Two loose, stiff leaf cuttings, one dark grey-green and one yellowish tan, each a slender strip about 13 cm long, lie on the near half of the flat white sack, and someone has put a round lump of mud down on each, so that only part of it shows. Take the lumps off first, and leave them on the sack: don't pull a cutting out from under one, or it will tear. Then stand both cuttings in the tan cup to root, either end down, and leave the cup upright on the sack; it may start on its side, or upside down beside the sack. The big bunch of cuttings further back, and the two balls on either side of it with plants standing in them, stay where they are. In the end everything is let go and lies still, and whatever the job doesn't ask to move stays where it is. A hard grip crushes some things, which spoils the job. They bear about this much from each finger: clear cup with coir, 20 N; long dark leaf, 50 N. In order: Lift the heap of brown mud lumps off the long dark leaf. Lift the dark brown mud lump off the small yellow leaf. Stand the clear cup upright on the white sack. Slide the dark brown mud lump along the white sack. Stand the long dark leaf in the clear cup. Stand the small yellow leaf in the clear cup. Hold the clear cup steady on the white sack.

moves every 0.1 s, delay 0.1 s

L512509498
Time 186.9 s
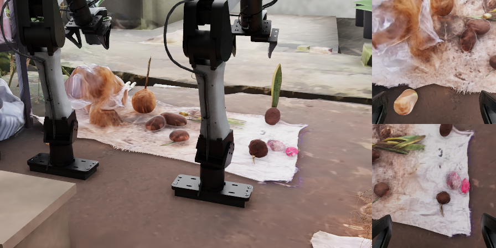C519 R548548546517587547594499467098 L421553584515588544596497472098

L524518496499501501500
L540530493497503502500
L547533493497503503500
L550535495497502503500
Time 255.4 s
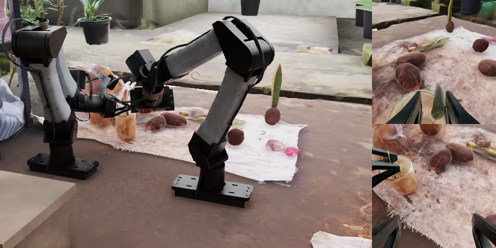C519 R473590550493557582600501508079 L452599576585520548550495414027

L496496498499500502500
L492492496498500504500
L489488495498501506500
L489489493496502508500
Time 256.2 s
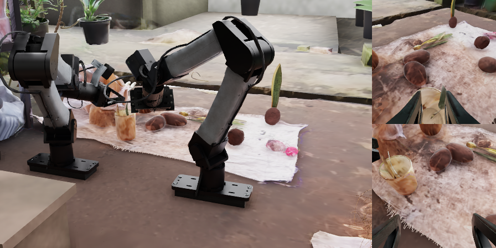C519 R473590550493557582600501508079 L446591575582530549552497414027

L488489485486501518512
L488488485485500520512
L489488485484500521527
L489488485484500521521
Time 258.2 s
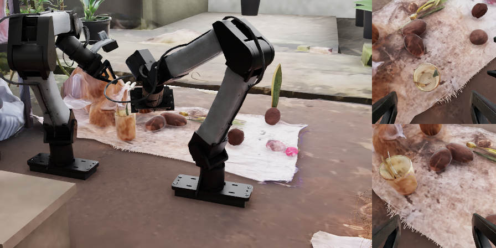C519 R473590550493557582600501508079 L439576569563569535552496415078

hold
hold
hold
hold
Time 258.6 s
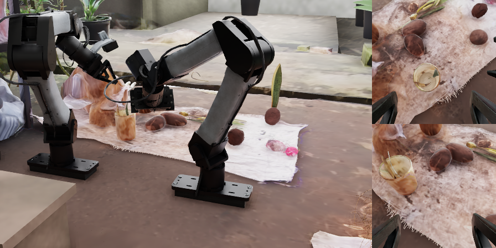C519 R473590550493557582600501508079 L439576569563569535552496415078

hold
hold
hold
hold
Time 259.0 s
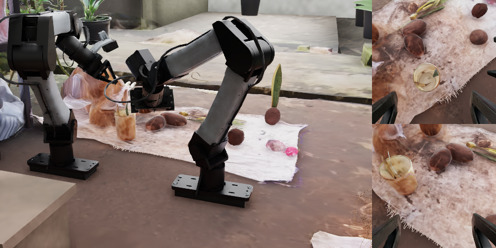C519 R473590550493557582600501508079 L439576569563569535552496415078

hold
hold
hold
hold
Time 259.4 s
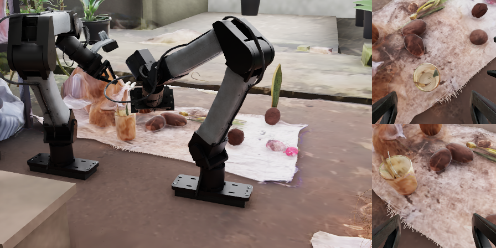C519 R473590550493557582600501508079 L439576569563569535552496415078

done
